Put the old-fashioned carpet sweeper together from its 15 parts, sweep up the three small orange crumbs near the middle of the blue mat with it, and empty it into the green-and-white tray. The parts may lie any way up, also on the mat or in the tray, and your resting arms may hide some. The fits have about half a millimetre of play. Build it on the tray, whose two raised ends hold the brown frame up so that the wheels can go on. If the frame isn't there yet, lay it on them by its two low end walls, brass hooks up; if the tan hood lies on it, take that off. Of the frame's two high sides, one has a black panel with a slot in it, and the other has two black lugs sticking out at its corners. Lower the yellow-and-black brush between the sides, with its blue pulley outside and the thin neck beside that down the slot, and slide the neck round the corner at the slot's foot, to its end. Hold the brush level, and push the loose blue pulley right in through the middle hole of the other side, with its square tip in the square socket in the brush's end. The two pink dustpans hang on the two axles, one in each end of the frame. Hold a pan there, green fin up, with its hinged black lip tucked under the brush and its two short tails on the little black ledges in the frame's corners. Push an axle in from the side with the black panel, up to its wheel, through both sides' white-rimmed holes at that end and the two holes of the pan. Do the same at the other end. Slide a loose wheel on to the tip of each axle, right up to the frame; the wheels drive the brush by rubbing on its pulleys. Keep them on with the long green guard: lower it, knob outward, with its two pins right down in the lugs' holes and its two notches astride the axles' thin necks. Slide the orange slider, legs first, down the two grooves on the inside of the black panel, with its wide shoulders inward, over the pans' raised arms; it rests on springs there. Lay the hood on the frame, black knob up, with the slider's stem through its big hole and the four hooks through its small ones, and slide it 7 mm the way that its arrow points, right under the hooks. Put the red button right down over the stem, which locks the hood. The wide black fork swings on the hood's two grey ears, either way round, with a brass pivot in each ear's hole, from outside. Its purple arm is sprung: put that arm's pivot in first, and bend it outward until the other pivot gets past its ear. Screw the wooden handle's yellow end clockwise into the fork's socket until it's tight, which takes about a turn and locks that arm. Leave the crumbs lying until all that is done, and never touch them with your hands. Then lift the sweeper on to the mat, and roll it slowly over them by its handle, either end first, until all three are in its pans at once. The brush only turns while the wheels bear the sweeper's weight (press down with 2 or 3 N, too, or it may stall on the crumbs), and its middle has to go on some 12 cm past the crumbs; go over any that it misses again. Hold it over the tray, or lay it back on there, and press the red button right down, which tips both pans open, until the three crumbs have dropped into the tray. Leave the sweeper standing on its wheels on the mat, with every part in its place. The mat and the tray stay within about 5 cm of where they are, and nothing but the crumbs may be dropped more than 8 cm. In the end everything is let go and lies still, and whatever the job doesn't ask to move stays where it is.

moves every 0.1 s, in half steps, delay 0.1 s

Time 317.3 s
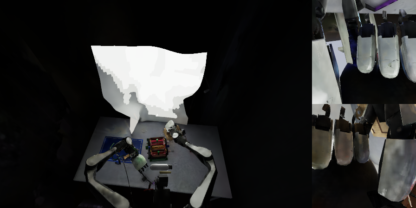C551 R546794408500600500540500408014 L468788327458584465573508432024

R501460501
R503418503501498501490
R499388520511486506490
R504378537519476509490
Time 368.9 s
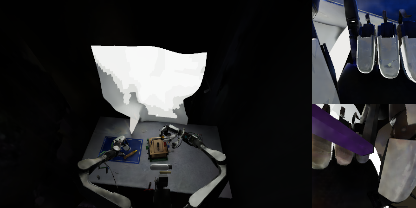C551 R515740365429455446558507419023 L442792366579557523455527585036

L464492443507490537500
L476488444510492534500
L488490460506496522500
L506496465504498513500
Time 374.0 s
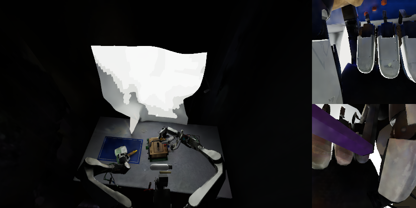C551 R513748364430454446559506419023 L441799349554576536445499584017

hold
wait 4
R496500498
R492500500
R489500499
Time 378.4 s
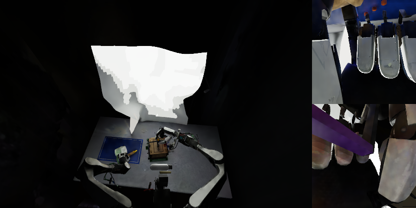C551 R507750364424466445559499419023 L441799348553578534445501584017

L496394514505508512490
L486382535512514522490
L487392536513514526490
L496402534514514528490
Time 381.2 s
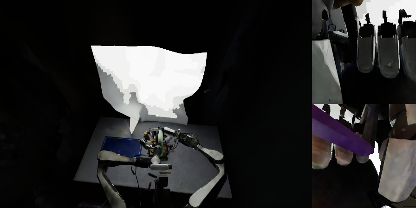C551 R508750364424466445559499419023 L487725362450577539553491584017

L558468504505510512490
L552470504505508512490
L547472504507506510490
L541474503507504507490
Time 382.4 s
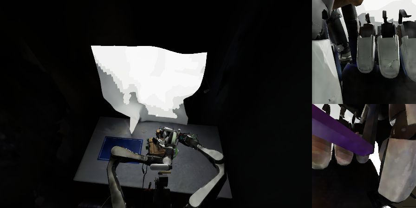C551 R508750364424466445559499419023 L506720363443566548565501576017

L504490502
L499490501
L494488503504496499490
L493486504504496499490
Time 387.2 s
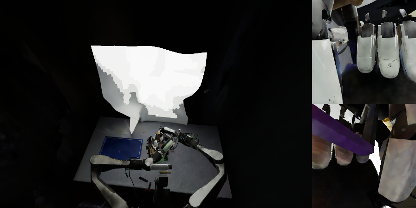C551 R508750364424465445559499419023 L508728364476566571595501531017

L491498505500538500490
L493498504501536499490
L493498504501536499490
L494500503501538501490
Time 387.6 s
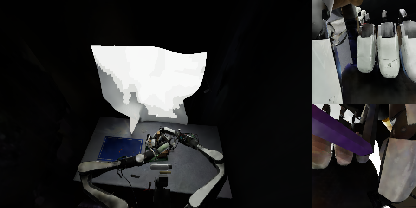C551 R508750364424465445559499419023 L508728364493566575600500510017

L494498503501538501490
L493496504501538499490
L494496505500536497490
L494496505501536499490
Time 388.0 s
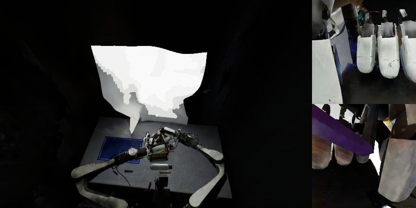C551 R508750364424465445559499419023 L508728364512566575599501483017

L498496504501538501490
L500496503501538501490
L501496504501538499490
L501496504501538499490
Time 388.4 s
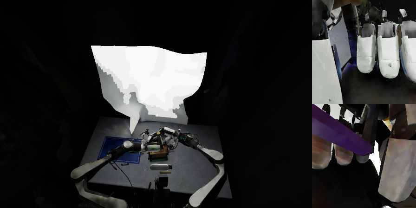C551 R508750364424466445559499419023 L508728364531566569591500458017

L501498504500538500490
L503498503503538500490
L503498503503538500490
L503500503501538501490
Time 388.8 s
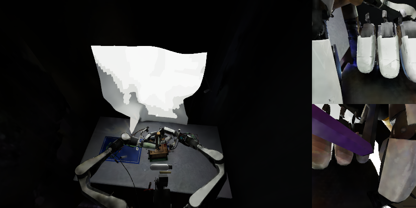C551 R508750364424466445559499419023 L508728363550566557576500434017

L506498503501538501490
L506498503500540500490
L506498503501524499490
L506498503501510499490
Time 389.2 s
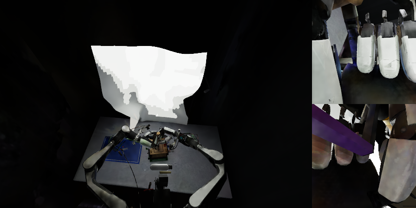C551 R508750364424466445559499419023 L508728364560566545560500420017

L506498500
L504498499
L504498499
L504498499
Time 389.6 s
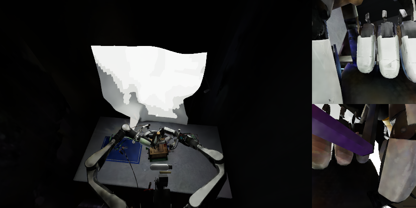C551 R508750364424466445559499419023 L508728364561566543558499419017

hold
L503500500501500501531
L503500500501500501531
L501500501500500500524
L500496500499500499515
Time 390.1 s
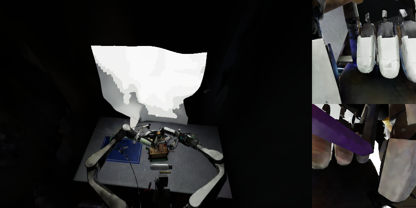C551 R508750364424465445559499419023 L508729364561566544558501419030

L497498500500500500509
L497498500500500500506
L499498501500500500505
L499500501500500500505
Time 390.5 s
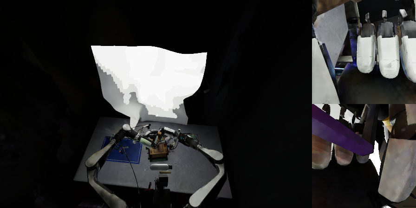C551 R508750364424465445559499419023 L508729364561566544558501419038

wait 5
L476468479499498499500
L450434459499496499500
L469406472499484487500
L499402499500470479500
L523412517497464476500
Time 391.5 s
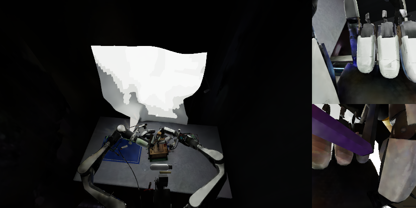C551 R508750364424465445559499419023 L504717360560565547564496423038

L530420518494468478500
L526428522490468480500
L524430524488468478500
L522436521485470478500
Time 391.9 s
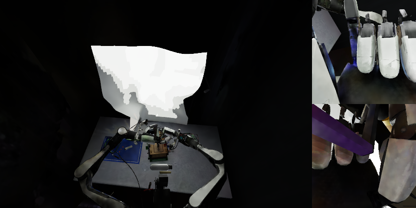C551 R508750364424465445559499419023 L510701365557559557579480442038

L520440519483474478500
L517444519481474479500
L516448521480474481500
L515454516478476479500
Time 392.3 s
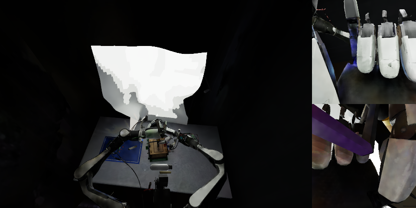C551 R508750364424465445559499419023 L511692370554559559584464460039

L513458515477478480500
L511466515475478482500
L509468513475478482500
L509476510473480482500
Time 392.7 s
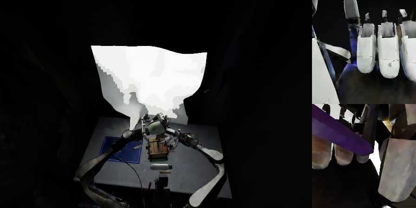C551 R508750364424465445559499419023 L513685374553563557583446484039

L511482509472480485500
L510490508471480486500
L511492506472480485500
L508494506472480485500
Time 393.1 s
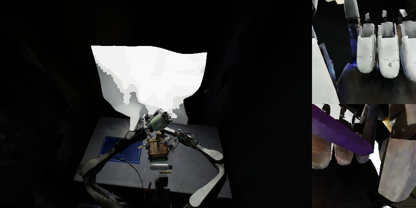C551 R508750364424465445559499419023 L514683376552568551577437505039

L508496503472482485500
L507500502472482485500
L507502502472482485500
L506504500471480486500
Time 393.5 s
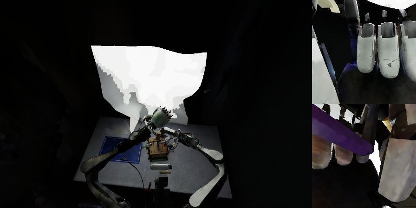C551 R508750364424465445559499419023 L514684378554572544568432528039

L506508500470480484500
L507514496471480486500
L504518496471480489500
L502522493471478489500
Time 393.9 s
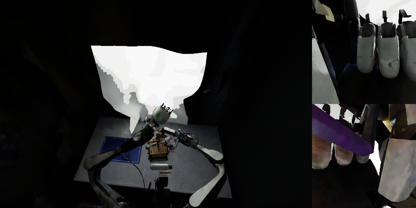C551 R508750364424465445559499419023 L514686378556575536555434551039

L499522493471478489500
L498526491471478492500
L498528489469478490500
L496530487469476493500
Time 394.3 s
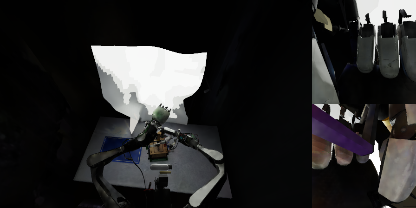C551 R508750364424465445559499419023 L513692377557577528539445574039

L492532485471476494500
L492534483471476494500
L491534478471474494500
L490536477470472497500
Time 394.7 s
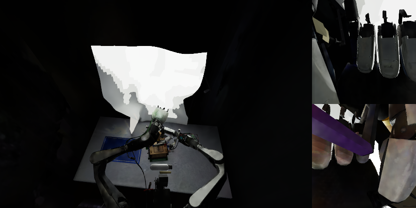C551 R508750364424465445559499419023 L511699374557579522525458587039

L488534475472474499500
L486536472472472499500
L483538472473472500500
L482538471473470503500
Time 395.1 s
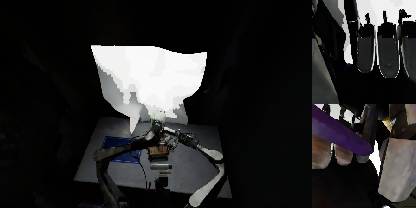C551 R508750364424465445559499419023 L508706370555582516507476597039

L482538468473470503500
L483540469474470504500
L483544472474472504500
L490530483483482505500
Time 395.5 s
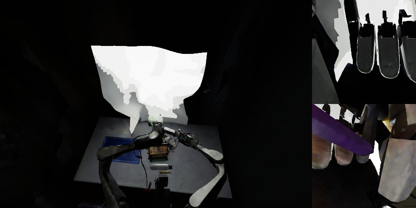C551 R508750364424465445559499419023 L504712364552585513487493599039

L502528493493492504500
L511528501497496503500
L513532499497496503500
L510524499
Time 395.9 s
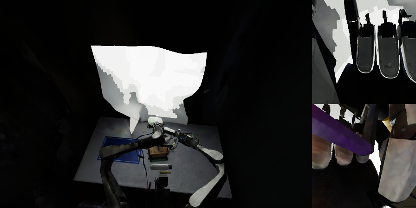C551 R508750364424465445559499419023 L504718363550586511480499598039

L507520499
L508516500
L508516500
L508516500
